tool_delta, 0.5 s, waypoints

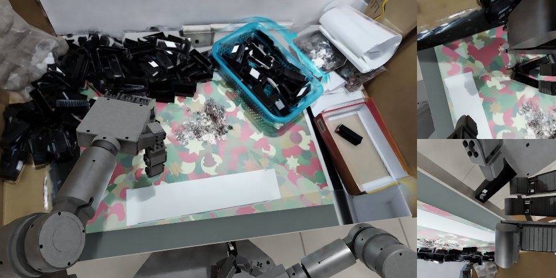R 145 665 -51, -26 77 58, 96 16 22, 17, tips -60 -76 128, -63 -103 127, -35 -108 115, -6 -90 64. L -72 547 183, 18 90 -39, -33 43 84, 122, tips -62 51 146, -93 189 127, -70 212 123, -11 105 34. Camera 655, 12 92 36, 99 -13 0

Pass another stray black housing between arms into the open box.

R500500500500500500499t501500500i500501500m500500500r500500499 L503520498500496490502t500500500i500500500m500500500r500500499
